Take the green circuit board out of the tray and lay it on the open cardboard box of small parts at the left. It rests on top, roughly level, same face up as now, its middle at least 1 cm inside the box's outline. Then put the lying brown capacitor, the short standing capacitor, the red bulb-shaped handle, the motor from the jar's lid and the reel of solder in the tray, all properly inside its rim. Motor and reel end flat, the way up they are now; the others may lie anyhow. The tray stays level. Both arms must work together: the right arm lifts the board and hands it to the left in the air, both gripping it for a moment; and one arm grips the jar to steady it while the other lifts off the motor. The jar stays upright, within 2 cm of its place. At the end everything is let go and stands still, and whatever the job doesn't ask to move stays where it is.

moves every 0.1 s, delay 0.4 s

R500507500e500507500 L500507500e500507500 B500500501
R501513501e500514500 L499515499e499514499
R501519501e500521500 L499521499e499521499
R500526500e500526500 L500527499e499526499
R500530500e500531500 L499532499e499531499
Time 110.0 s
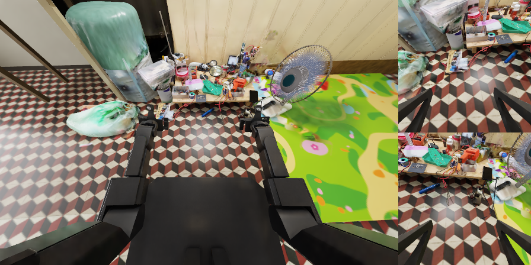C561 R573631346510554583599485498099e578606229 L438630348494554584599512499099e430607230

R500534500e500535500 L499536499e499535499
R501538500e500539500 L499540498e499539499
R500541500e500543500 L499543498e499543499
R500541499e501547500 L500543498e499547499
R500541499e502550500 L500543498e499550499
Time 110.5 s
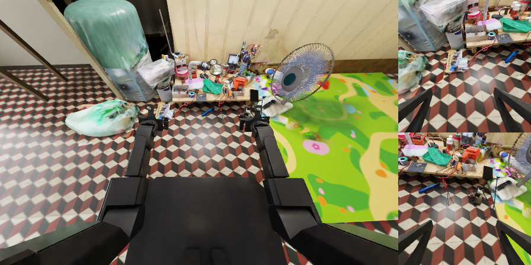C560 R574633350509553584599485498099e580607232 L440632351494553585599512500099e433608233

R500540499e503554500 L501542498e498554499
R500540500e503558500 L500542498e496558499
R500534500e504556500 L500536498e496556499
R500528500e505553500 L500530498e495553499
R500523501e506551500 L500525499e494551499
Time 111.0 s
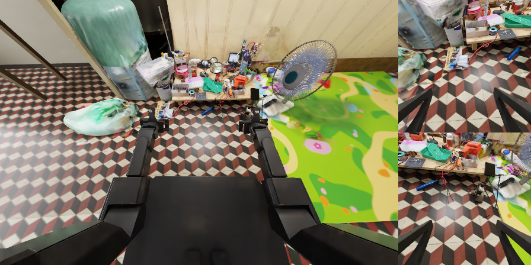C561 R575638348510554584599485498099e579607230 L439636350494553585599513499099e433607232

R500521501e506549500 L500523500e494549499
R500519501e506547500 L500522500e494547499
R500518502e506545500 L500519500e494545499
R500519502e506543500 L500518500e494543499
R500519501e505541500 L500518500e495541499
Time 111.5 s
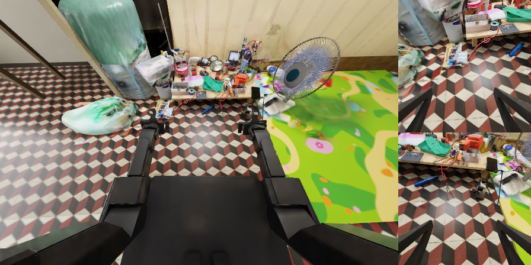C560 R573639351509555583599486499099e578606234 L438638352493555583599513500099e433607234

R500518501e505539500 L500520500e495539499
R500518501e505537500 L500520500e495538500
R500519501e505535500 L500520500e496536499
R500519501e505533501 L500519500e496534499
R501518501e505531501 L499519500e495532499
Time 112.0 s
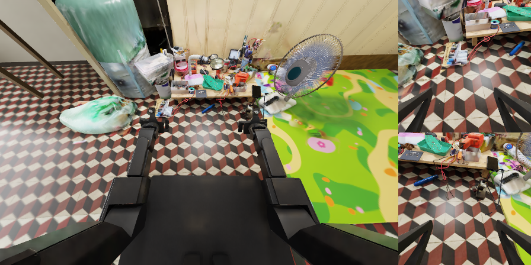C560 R574640351508555583599485500099e580610234 L439639351492554584599513501099e435610233

R501518501e504530501 L499519500e496530499
R501519501e503528501 L499519500e496528499
R501519501e503526501 L498519500e496526499
R501518501e503523501 L498518500e496523499
R501516501e502520501 L498517500e496520499
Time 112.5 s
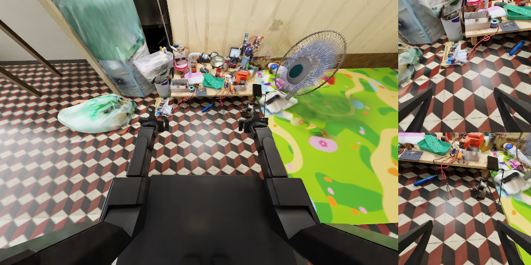C560 R574634349509555583599486498099e579607232 L440634350493555584599512500099e434607233

R501514501e502517501 L498514499e496517499
R501511501e502514500 L498511499e496514499
R501508501e502511500 L498508500e496511499
R501506501 L498506500
R501503500 L498505499
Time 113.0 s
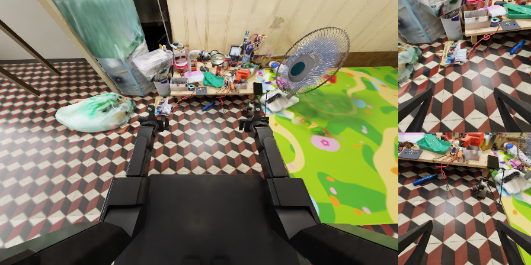C559 R574632351509554583599486499099e580606234 L440631352493554584599512501099e435606234

R501502500 L498502499
R501502500 L498502499
R501502500 L498502499
R501502500 L498502499
R501502500 L498502499
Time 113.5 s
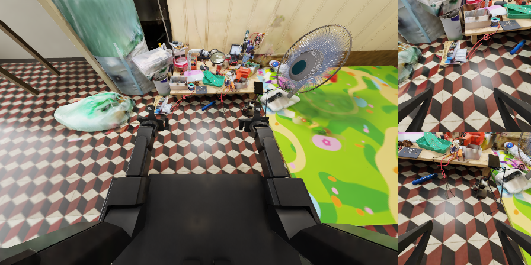C560 R574633348509554584599486498099e580607231 L440632350493554584599512500099e434607232

R501502500 L499502499
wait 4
R492499491499497500500 L500499488499503500500
R483498482498494501500 L501498477497506499500
R472495469497490501500 L499494459496509500500
R465496458495487501500 L498490450495511500500
R462493456496486501500 L497486447496512500500
R462489458497487501500 L494484449497511500500
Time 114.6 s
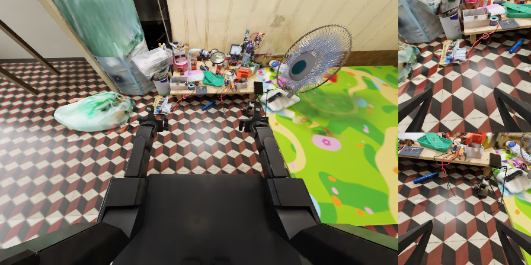C560 R572632347506555583599487502099e581607228 L440632346498556583599511495099e430606228

R461488460497487502500 L495484449496511500500
R460489459497486502500 L497485448496512500500
R462491458497486501500 L496486449496512500500
R463491457496487502500 L496487450496511500500
R462491458496487502500 L496489458497509501500
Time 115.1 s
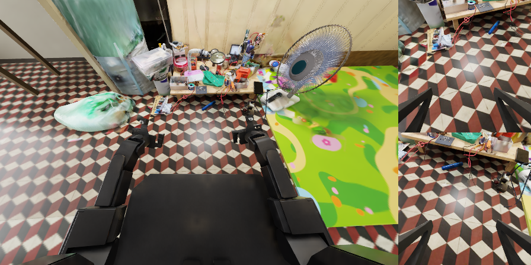C560 R554631327486563576596491526099e583606215 L442630320518565574596505472099e418600208

R462490460497487502500 L498490464497508501500
R467491464497489502500 L499492475498506500500
R473493468497490502500 L497493481499505501500
R479494476498493502500 L497495491
R484495481499495501500 L497497497
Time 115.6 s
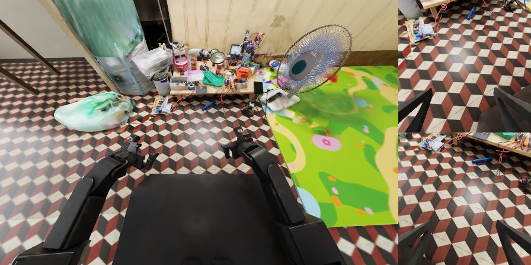C560 R536628307467568566588496548099e584604206 L442625296533571563589500454099e406588192

R491497488500497500500 L499497501
R495499493 L499497500
R498500497 L499497500
R498500497 L499498500
R499500497
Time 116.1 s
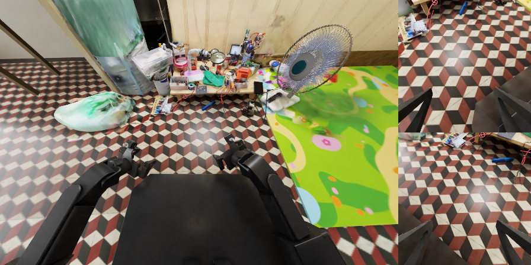C560 R526625297459569559582500558099e584603201 L441625291535572559586499449099e402583188

R499500497
R499500497
R499500498
hold
hold
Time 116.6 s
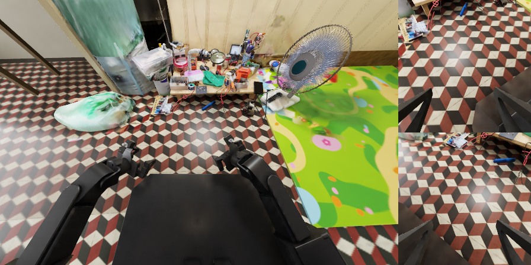C560 R526625297459569559582500558099e584603201 L441624291535572560586500450099e402583188

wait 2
B505500500
B510500500
B515500499
B519499499
B521499498
B521499499
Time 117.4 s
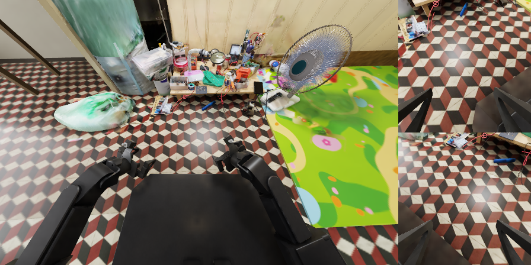C560 R526625297459570559582499558099e584603202 L441624291535572560586500450099e402583189

B521499499
B520499499
B520499498
B520499498
B520498498
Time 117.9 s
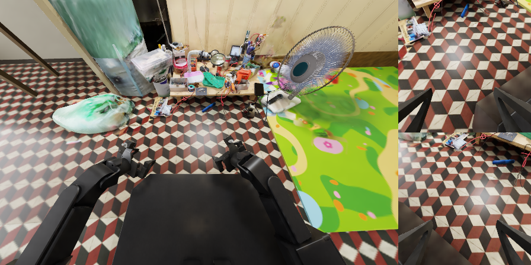C560 R526624298459570559581499558099e585602203 L441623293535572560587500450099e403582189

B521498498
B521498498
B521499499
B521499499
B520499498
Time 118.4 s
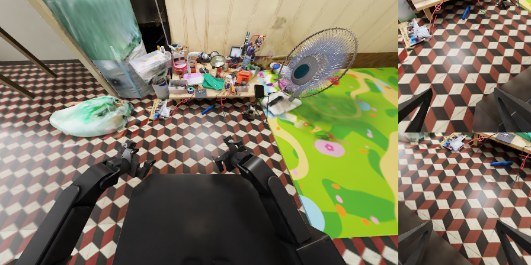C560 R526625298459570559581499558099e584602202 L441623292535572560587500450099e403583189

B520499498
B520498498
B520498498
B521498499
B521499499
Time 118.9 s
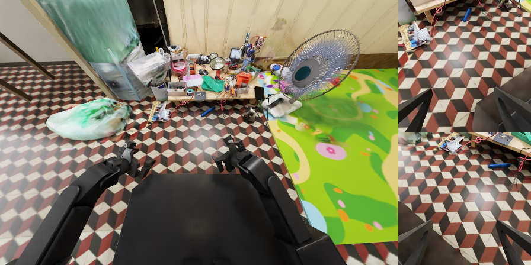C559 R528625301459570559581499558099e586603205 L443623295535572560587500450099e405583192

B521499498
B521499498
B521499498
B520498498
B520498498
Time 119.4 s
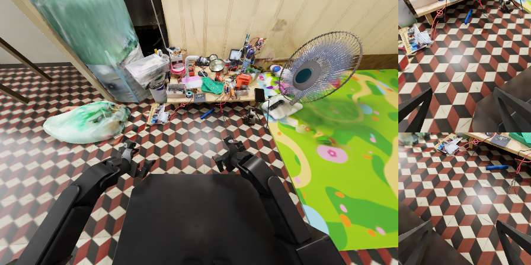C560 R523627298459570559582499558099e580605202 L437625293535572560586500449099e399585190

B520498499
B520499499
B521499498
B521499498
B521499498
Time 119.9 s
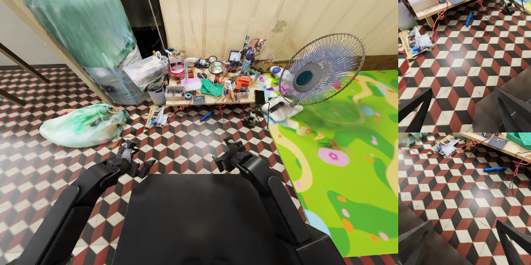C560 R526624297460570559582499557099e583602200 L441622293536572560586500449099e401582190

B521498498
B521498499
B520498499
B520499498
B520499498
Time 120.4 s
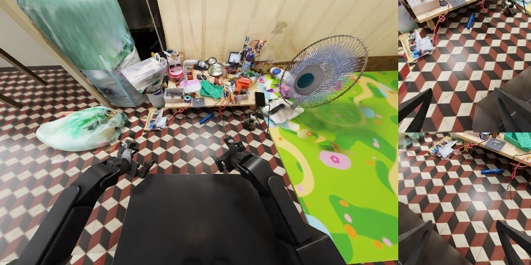C560 R526626298458570558581499559099e585604202 L441624292535572561587500450099e403584188

B520499498
B521499498
B521498499
B521498499
B521498499
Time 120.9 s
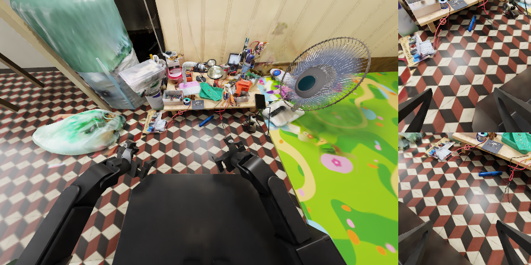C560 R524625299459570559581499558099e582603203 L439624293535572560587500450099e401583190

B520499498
B520499498
B520499498
B520499498
B521498498
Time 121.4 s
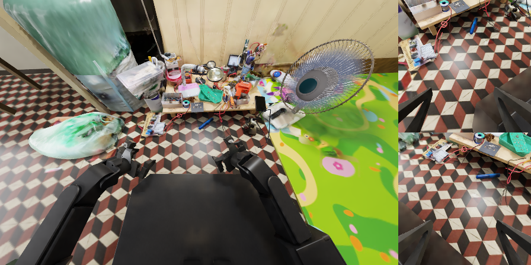C560 R525622299458570558581499559099e584600204 L440621292534572561587500451099e403580188

B521498498
B521498499
B521499499
B521499498
B521499498
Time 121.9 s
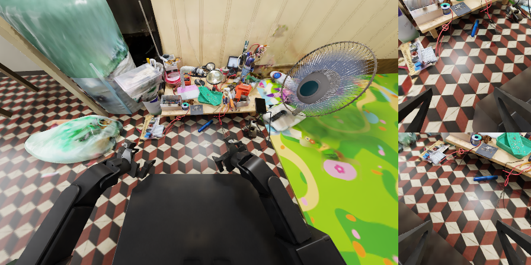C560 R528623300458570558581499559099e587601205 L443621294535572560587500450099e406581191

B520499498
B520498499
B520498499
B520498498
B521499498
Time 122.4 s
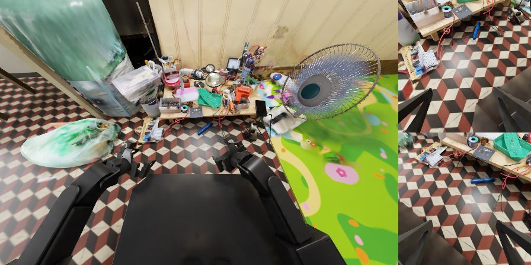C560 R525621297459570559581499558099e583599201 L439620292535572560587500450099e401579188

B521499498
B521499498
B521499499
B521499499
B520498498
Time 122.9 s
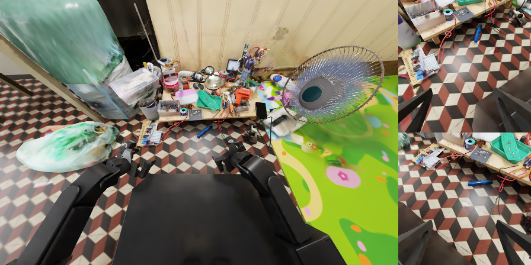C560 R524624297459570559582499558099e581602201 L439622292535572560586500449099e400582189

B520498498
B520498498
B520499498
B521499498
B521499499
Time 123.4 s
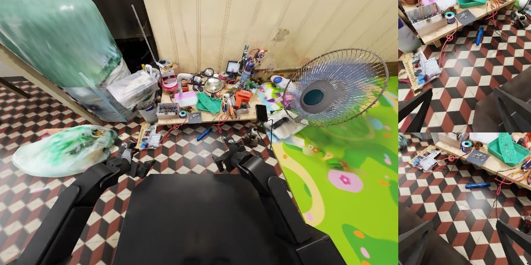C560 R525625298459570559582499558099e582602202 L439623293535572560586500449099e401583189

B521499499
B521499498
B521498498
B520498498
B520498498
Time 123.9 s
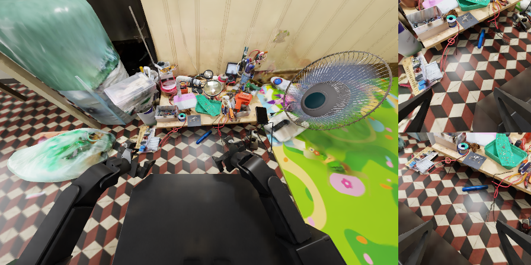C560 R526627298458570559581499558099e585605203 L441625293535572560587500450099e403585189

B520499499
B521499498
B521499498
B521499498
B521498498
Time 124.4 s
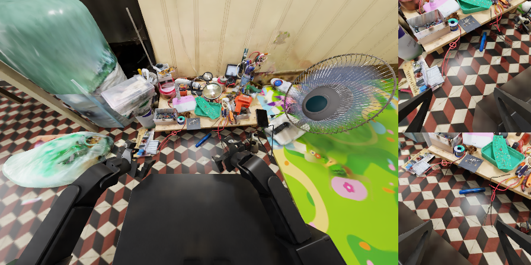C560 R527623299459570559582499558099e585601203 L441622293535572560586500450099e403582190

B521498499
B520498499
B520499498
B520499498
B520499498
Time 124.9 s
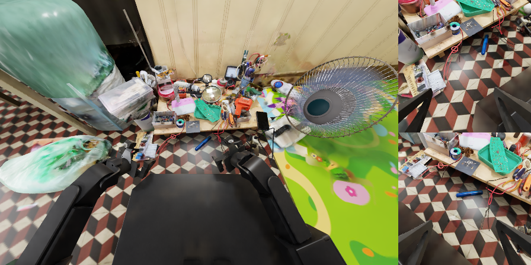C560 R527624298459570559581499558099e585602202 L441622292535572560587500450099e403582189

B521499498
B521499498
B521499499
B521498499
B521498498
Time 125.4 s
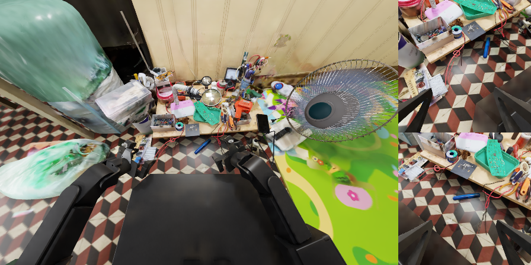C560 R525625293459570559582499557099e583603197 L440623288535572560586500449099e401583185

B520498498
B520499498
B520499498
B520499499
B521499499
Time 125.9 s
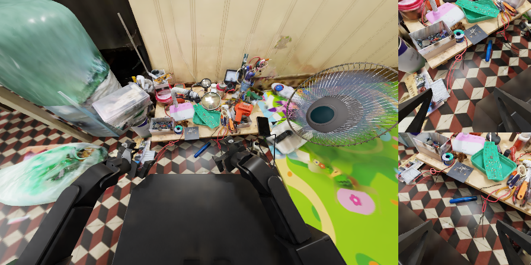C560 R524630298459570559581499558099e582608202 L439628293535572560587500450099e401588189

B521499498
B521498498
B521498498
B521498498
B521499498
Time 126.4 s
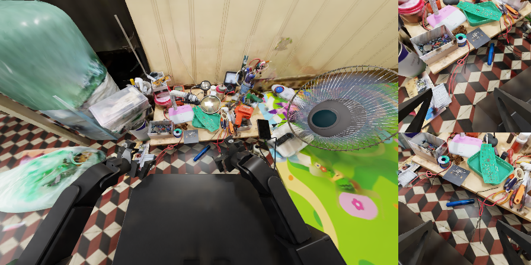C560 R526621296459570559582499558099e584599200 L441620291535572560586500449099e403579187

B520499498
B520499499
B520499499
B520499499
B521499498
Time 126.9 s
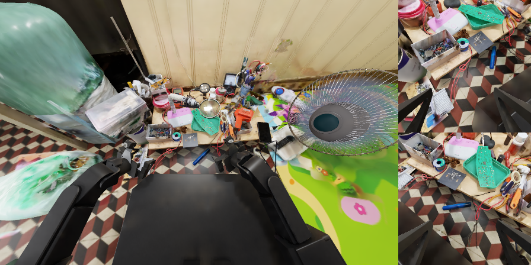C561 R525623296459570559581499558099e583601200 L439621290535572560587500450099e402581187

B521498498
B521498498
B521498498
B521499498
B520499498
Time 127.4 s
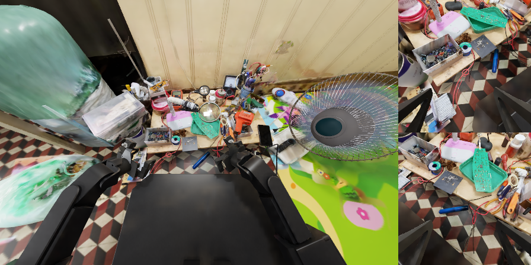C561 R528625298458570559581499559099e587603203 L443623292535572560587500450099e405583188

B520499498
B520499499
B520499499
B521499498
B516499499
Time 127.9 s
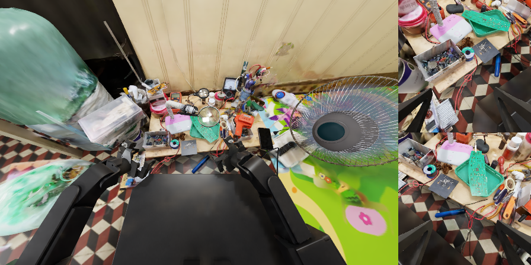C560 R525626300459570559581499558099e583604204 L440625294535572560586500450099e402584191

B511499499
B506499499
hold
hold
hold
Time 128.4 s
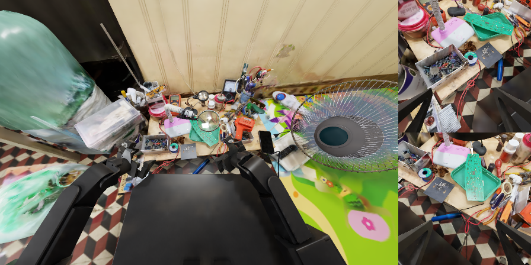C560 R526626298459570559581499558099e584603201 L440624292535572560587500450099e402584188

hold
R499513503499500499500 L510503501500507500500
R498524506 L519504501500514500500
R497544511496500498492 L527507503500521500500
R495556516494500496492 L527510504499525501500
R492558521494500496490 L527513504498526501500
R490557522494500497494 L528513504498526501500
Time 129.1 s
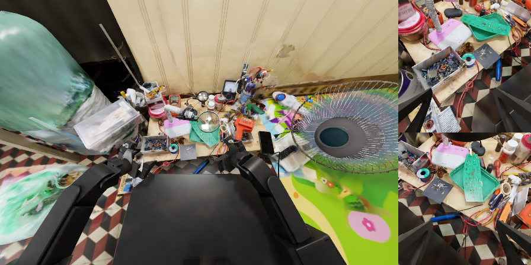C560 R523626296459570559581499558099e581601202 L443621289541571558582500442099e399581190

R489538529496500498500 L527513503498525501494
R487519535497500499500 L527512503499525501494
R485502539 L526512504499525501495
R484496538 L526513505498525502500
R488499526 L524513506498522502500
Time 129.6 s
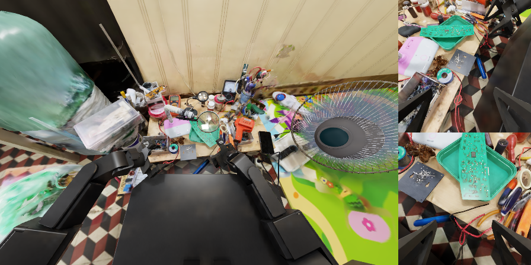C560 R520650306463576553581499559085e577604213 L460624291563570533546501411097e393583210

R491501517 L524513505499520501500
R495503508 L521511502498516500500
R495503503 L516509502498511500500
R496502502 L507508502499505501500
R496501501 L502507501
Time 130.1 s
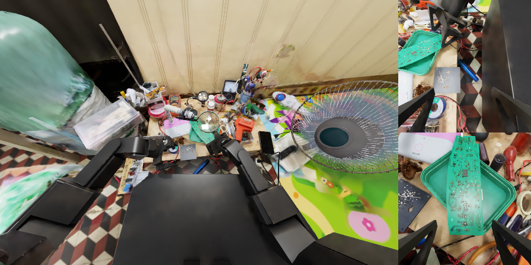C560 R516648321464576554581498558085e572606226 L475626292570571503502502400092e394585232

R496501502 L499505499
R496501502 L499505499
R496501502 L499505500
R498500501 L499505499
L499504500
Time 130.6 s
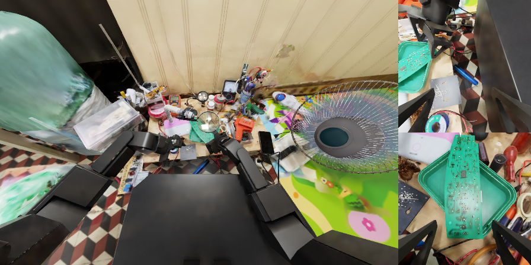C560 R515648321464576553581498558085e571607228 L479627292570571496492501400092e397587240

L499502501
hold
hold
hold
hold
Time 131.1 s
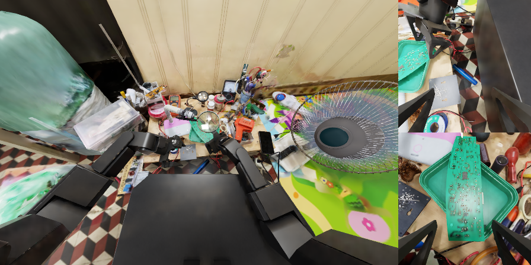C560 R515648322463576553581498558085e571607228 L479628292570571495492500400092e397587240

R498506502
R496511503
R495513503499500500500
R495512502
R498508502
R499505501
R500502500
